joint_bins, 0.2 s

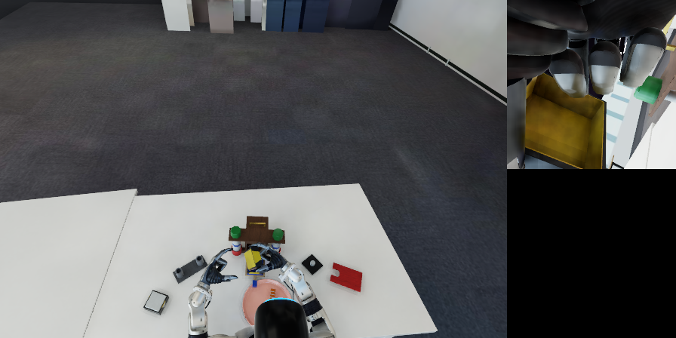R joints -16 -19 21 -8 9 3 20, 287 34 226, -28 96 -3, -92 -28 -29, 65, tips -20 -56 127, -19 -139 123, -1 -82 78, 13 -84 73, 29 -89 66. L joints 9 18 16 -35 -10 19 -33, 265 107 234, 15 -96 24, 96 20 21, 74, tips 12 42 135, 11 137 134, 20 80 82, 32 83 75, 44 86 63. Camera -127 66 1125, 68 -3 -73, -1 -100 3

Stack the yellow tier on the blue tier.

108 115 135 142 103 108 136 68 128 128 128 128 128 128 128 128 128 128 128 128 128 128 128 130 140 154 122 107 140 116 228 128 128 128 128 128 128 128 128 128 128 128 128 128 128 128
